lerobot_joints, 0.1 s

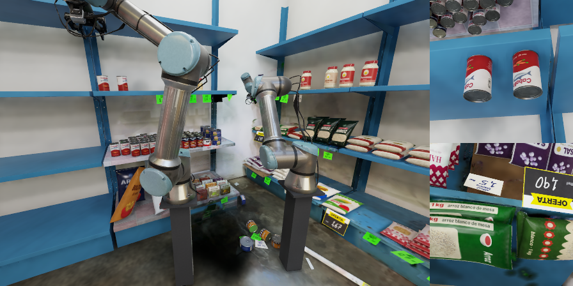R joints 86 -53 50 -116 -125 44, 836 -391 712, 35 -59 -72, 85 53 -2, 88. L joints 160 -105 70 -94 -137 43, 199 656 1051, 84 14 -53, -17 99 0, 66. Camera -771 231 794, 96 -12 -26, -13 -99 -1
{"right_j1.pos": 85.6, "right_j2.pos": -52.9, "right_j3.pos": 49.7, "right_j4.pos": -115.8, "right_j5.pos": -124.6, "right_j6.pos": 43.7, "right_grip.pos": 100, "left_j1.pos": 159.9, "left_j2.pos": -105.4, "left_j3.pos": 70.4, "left_j4.pos": -93.6, "left_j5.pos": -137.5, "left_j6.pos": 42.6, "left_grip.pos": 76}

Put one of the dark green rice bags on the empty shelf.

{"right_j1.pos": 80.3, "right_j2.pos": -51.5, "right_j3.pos": 54.7, "right_j4.pos": -115.8, "right_j5.pos": -132.0, "right_j6.pos": 52.0, "right_grip.pos": 100, "left_j1.pos": 159.9, "left_j2.pos": -105.4, "left_j3.pos": 70.4, "left_j4.pos": -93.6, "left_j5.pos": -137.5, "left_j6.pos": 42.6, "left_grip.pos": 76}
